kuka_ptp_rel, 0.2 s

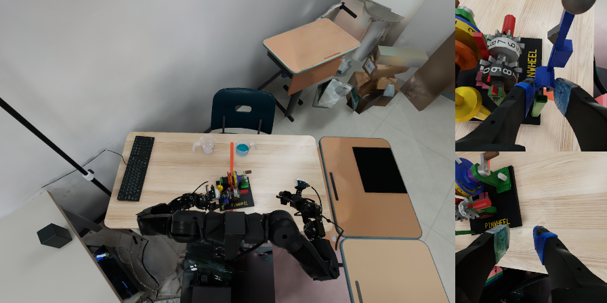R joints -46 45 32 120 77 -1 -49, 216 -236 211, 58 33 -75, -1 -91 -40, 22. L joints -18 -54 66 92 -25 -28 -9, 197 35 131, 17 -86 -49, -98 -22 4, 18. Camera -172 31 1268, 50 0 -87, 3 -100 2

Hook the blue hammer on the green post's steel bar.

R: GRIP(22.8)
L: PTP_REL {A1 -0.36, A2 -0.13, A3 0.11, A4 0.64, A5 0.33, A6 0.17, A7 1.28}
L: GRIP(0.0)
